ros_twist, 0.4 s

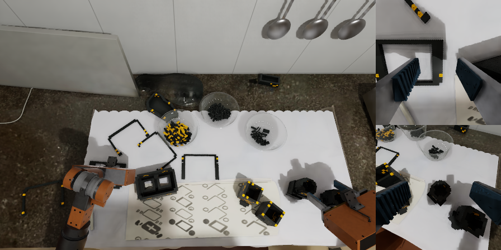R 433 -263 153, 62 25 -74, 38 -93 1, 85. L 507 381 45, 21 -2 -98, -8 -100 0, 52. Camera 376 146 798, 38 -1 -92, 0 -100 1

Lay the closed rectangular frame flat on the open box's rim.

right_twist: {linear: {x: 0.000, y: 0.000, z: 0.000}, angular: {x: 0.00, y: 0.00, z: 0.00}}
right_gripper: {position: 0.086}
left_twist: {linear: {x: -0.005, y: -0.002, z: -0.049}, angular: {x: -0.01, y: 0.00, z: 0.00}}
left_gripper: {position: 0.042}
